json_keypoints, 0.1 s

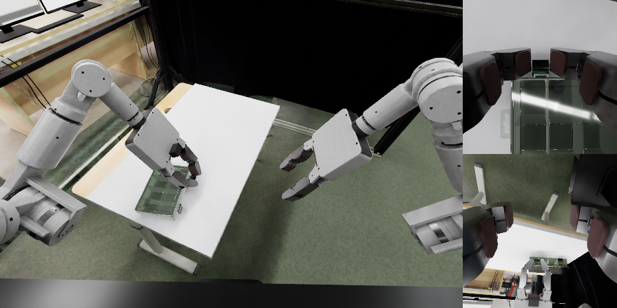R 460 -189 93, 4 42 -91, -100 9 -1, 101. L 498 127 36, -8 -48 -87, -98 18 -1, 24. Base. Head 0 50. Camera 60 -1 717, 64 0 -77, 1 -100 1
{"right": {"points": [455.1, -239.3, 201.7, 520.7, -194.2, 93.4, 400.2, -183.0, 92.8]}, "left": {"points": [508.2, 184.4, 140.7, 476.7, 131.0, 35.7, 519.8, 123.0, 35.9]}, "base": [0.0, 0.0, 0.000], "head": [0.000, 0.872]}

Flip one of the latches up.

{"right": {"points": [455.0, -239.1, 201.8, 520.7, -194.1, 93.5, 400.2, -182.8, 92.7]}, "left": {"points": [512.0, 201.3, 136.4, 478.7, 133.0, 41.0, 521.4, 125.6, 41.2]}, "base": [0.0, 0.0, 0.001], "head": [0.000, 0.870]}
